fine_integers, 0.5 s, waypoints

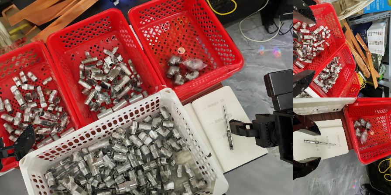R 295 -253 119, 39 4 -92, 5 -100 -2, 34. L 382 322 183, 79 -26 -56, -31 -95 0, 82. Camera 164 31 806, 33 -5 -94, -16 -99 0
29533,-25271,11917,-30499,-779,-6250,3435,38164,32159,18341,26150,-4107,13923,8240

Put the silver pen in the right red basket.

28040,-23074,8339,-31192,12,-3550,3406,38164,32159,18341,26150,-4107,13923,8240
